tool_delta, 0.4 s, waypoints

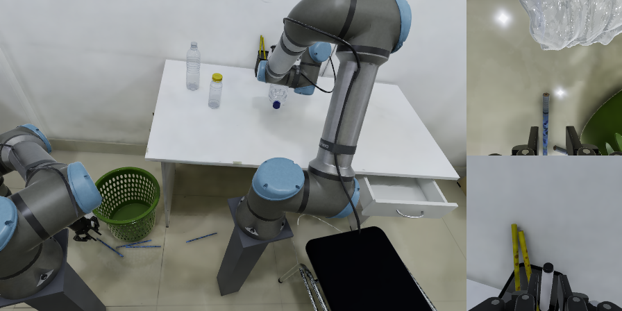R 284 591 1143, -27 45 85, 95 -1 31, 22. L -484 1426 595, 49 87 -9, 47 -17 87, 29. Camera 1478, 11 76 64, 99 -15 0

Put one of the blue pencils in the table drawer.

R500500500500500500501 L506496536518501492490
